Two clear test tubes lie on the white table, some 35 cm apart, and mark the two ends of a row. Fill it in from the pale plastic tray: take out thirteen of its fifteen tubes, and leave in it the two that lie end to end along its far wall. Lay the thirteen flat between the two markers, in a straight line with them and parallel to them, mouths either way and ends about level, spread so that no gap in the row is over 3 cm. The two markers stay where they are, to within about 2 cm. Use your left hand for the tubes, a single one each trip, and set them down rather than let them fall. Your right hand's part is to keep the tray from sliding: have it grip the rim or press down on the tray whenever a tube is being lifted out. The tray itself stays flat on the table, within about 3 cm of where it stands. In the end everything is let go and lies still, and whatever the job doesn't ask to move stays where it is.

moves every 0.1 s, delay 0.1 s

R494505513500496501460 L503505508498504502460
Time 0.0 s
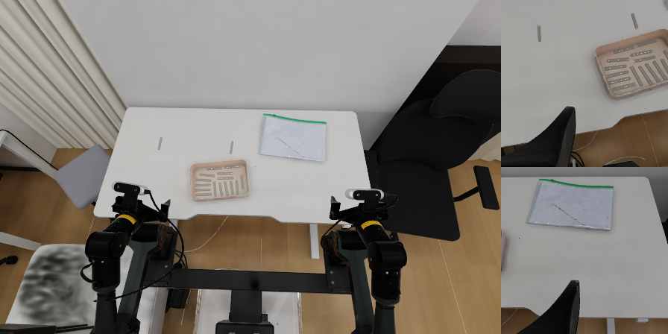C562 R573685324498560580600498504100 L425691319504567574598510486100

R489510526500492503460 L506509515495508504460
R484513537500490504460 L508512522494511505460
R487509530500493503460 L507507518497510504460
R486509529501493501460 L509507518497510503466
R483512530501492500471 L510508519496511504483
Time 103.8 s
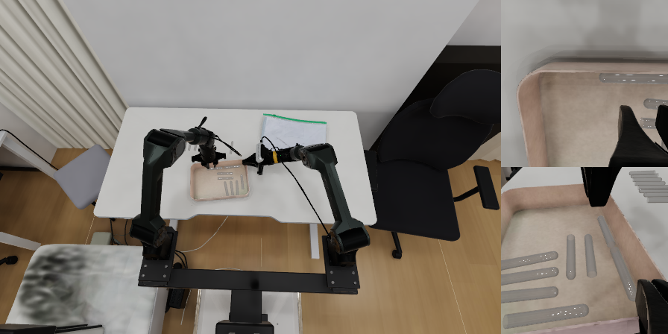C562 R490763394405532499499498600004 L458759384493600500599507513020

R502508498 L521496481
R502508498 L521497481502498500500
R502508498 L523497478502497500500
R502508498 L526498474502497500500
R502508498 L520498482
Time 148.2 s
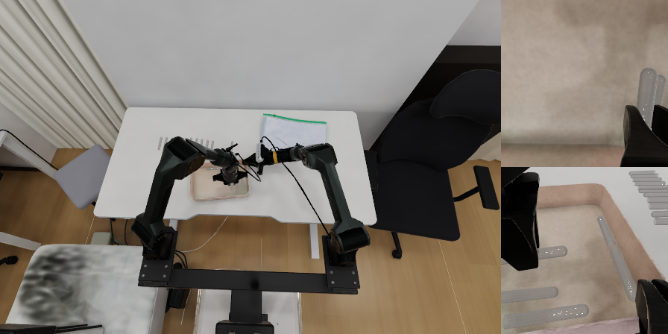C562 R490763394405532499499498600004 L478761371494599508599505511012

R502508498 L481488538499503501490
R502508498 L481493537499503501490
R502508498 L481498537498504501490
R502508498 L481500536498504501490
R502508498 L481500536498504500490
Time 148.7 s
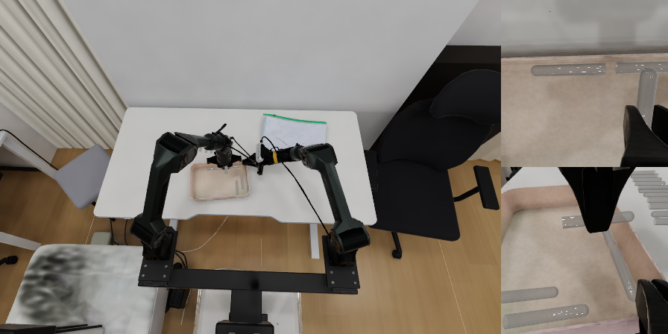C562 R490763394405532499499498600004 L471759388494599509600505507012

R502508498 L481500536498504500490
R502508498 L482500536498504500490
R502508498 L482499536498503500490
R502508498 L481499536498503500490
R502508498 L481500536497504500490
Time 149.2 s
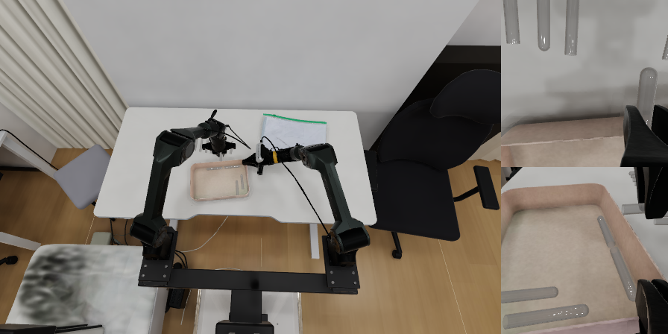C562 R490763394405532499499498600004 L464759405495599509600505501012

R502508498 L482505535497504500490
R502508498 L483509533498504500490
R502508498 L485510528498503500490
R502508498 L488514520498503500490
R502508498 L492516512498502500490
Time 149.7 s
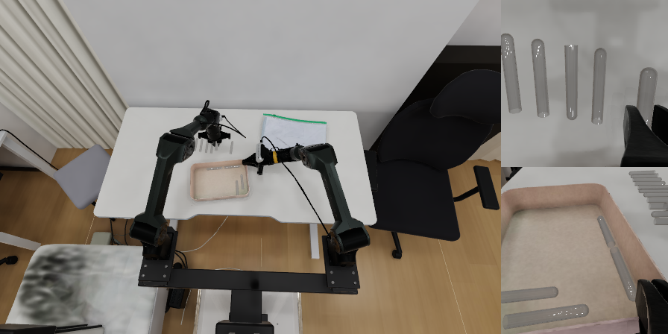C562 R490763394405532499499498600004 L458764420495599509600506496012

R502508498 L495516507
R502508498 L496513505
R502508498 L497510503
R502508498 L498507502
R502508498 L498506501
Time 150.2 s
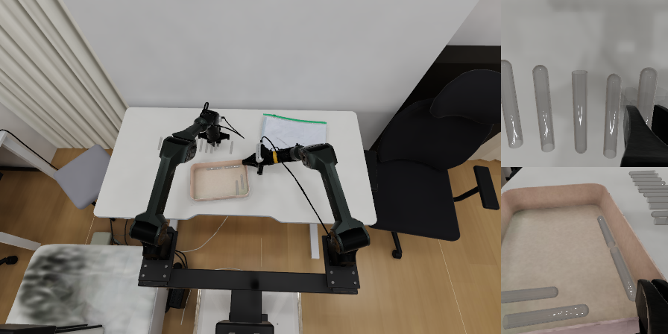C562 R490763394405532499499498600004 L457770422494600508600506495012

R502508498 L499506501
R502508498 L499504501
R502508498 L500503499
R502508498 L501501497
R502508498 L501500496
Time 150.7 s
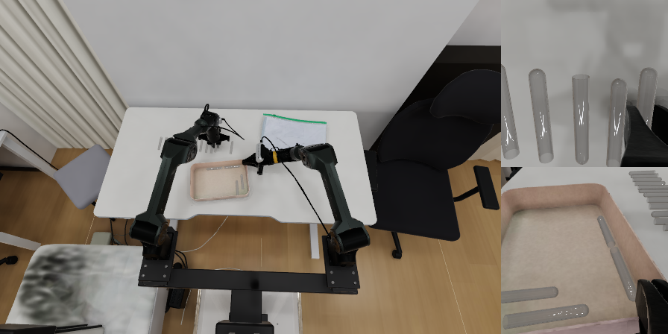C562 R490763394405532499499498600004 L456773421494600507600506495012

R502508498 L501499498
R502508498 L501499498
R502508498 L501499499
R502508498 L501499499
R502508498 L501499499
R502508498 L501499499
R502508498 L501499499
R502508498 L501499498
R502508498 L501499499
R502508498 L501499499
R502508498 L501499499
R502508498
R502508498
R502508498
R502508498
R502508498
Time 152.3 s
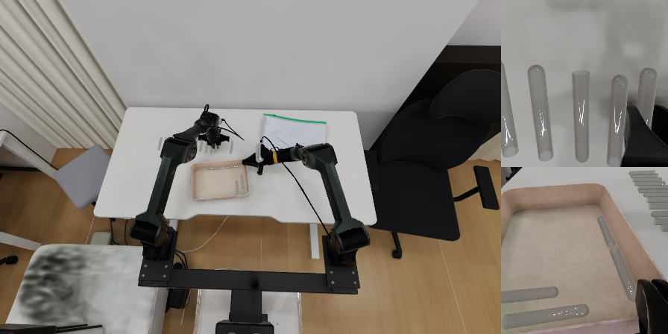C562 R490763394405532499499498600004 L457773421495600507600506495012

R502508498
R502508498
R502508498
R502508498 L500500500500501500514
R502508498 L500500500500501500508
R502508498 L500499500500501500505
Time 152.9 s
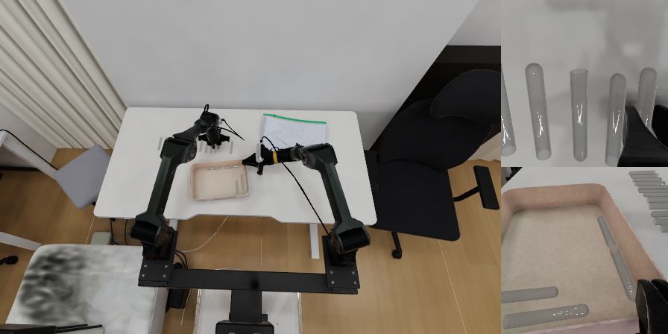C562 R490763394405532499499498600004 L457773421495600506600505495021

R502508498
R502508498
R502508498
R502508498
R502508498 L500486500
R502508498 L501474499
R502508498 L509464485500498500500
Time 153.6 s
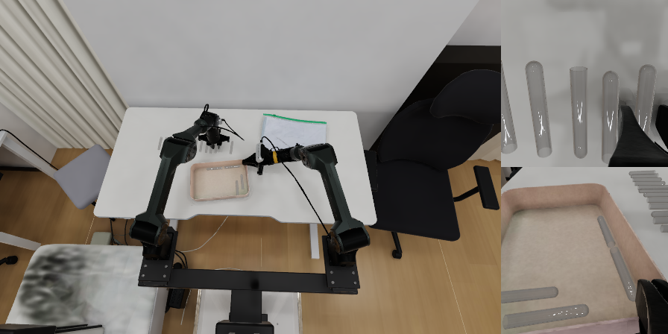C562 R490763394405532499499498600004 L457770421495600507600505494020

R502508498 L517461471
R502508498 L524474462501497500500
R502508498 L527487462502498500500
R502508498 L526495465503498500500
R502508498 L517498478503498501500
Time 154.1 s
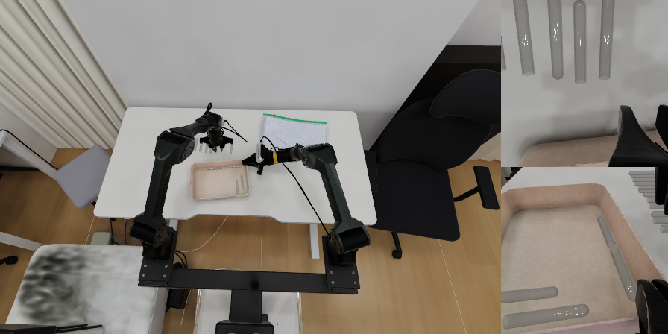C562 R490763394405532499499498600004 L464759405495600504600505497020

R502508498 L517498479503498501500
R502508498 L519498475503498500500
R502508498 L522498468503498500500
R502508498 L518499478503499500500
R502508498 L518499478503499500500
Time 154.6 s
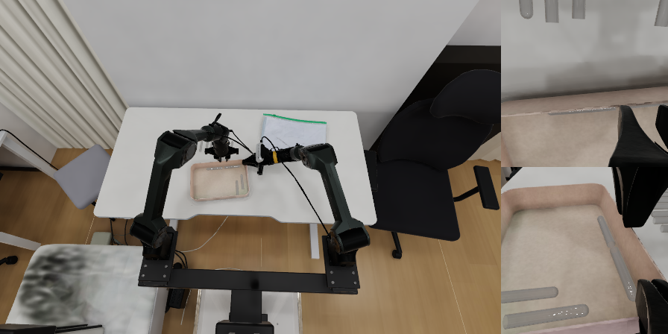C562 R490763394405532499499498600004 L470759392494600505600506500020

R502508498 L519499475503498500500
R502508498 L523499468503498500500
R502508498 L519499477
R502508498 L519500477
R502508498 L519500474502499500500
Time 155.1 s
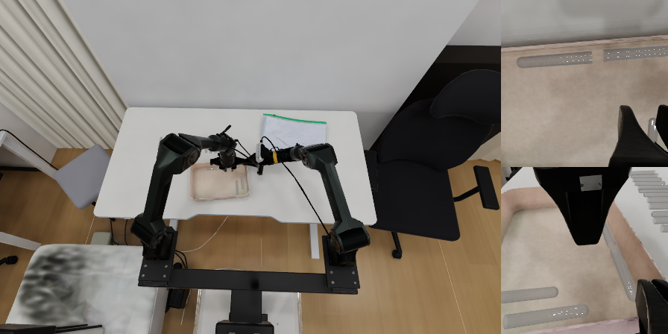C562 R490763394405532499499498600004 L477759381493599507600507503020

R502508498 L521500469502498500500
R502508498 L517500478
R502508498 L515504482
R502508498 L513507485503499499500
R502508498 L512508485
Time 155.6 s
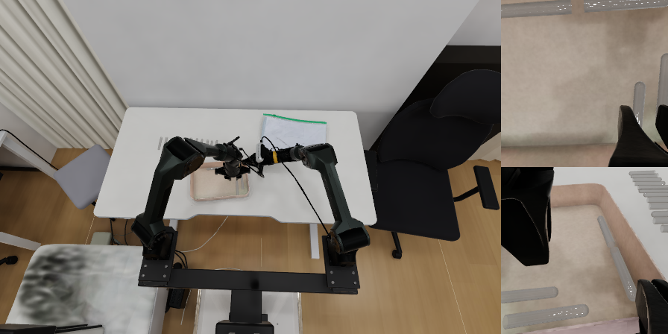C562 R490763394405532499499498600004 L482760370492599508600508505020

R502508498 L511508487
R502508498 L509506491
R502508498 L507508494
R502508498 L505510497
R502508498 L503512497
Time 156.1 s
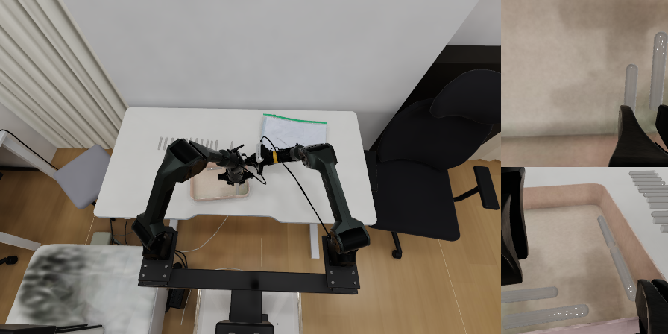C562 R490763394405532499499498600004 L485761367493599510600507506020

R502508498 L502513497
R502508498 L502513497
R502508498 L503513497500500501500
R502508498 L502510498
R502508498 L502506499
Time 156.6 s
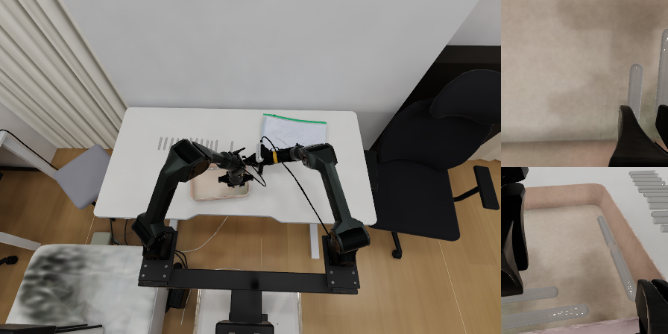C562 R490763394405532499499498600004 L485765365492599509599508507020

R502508498 L503503500
R502508498 L504503501
R502508498 L504503501
R502508498 L504503501
R502508498 L504503501
R502508498 L504503501
R502508498 L503502501
R502508498 L502501501
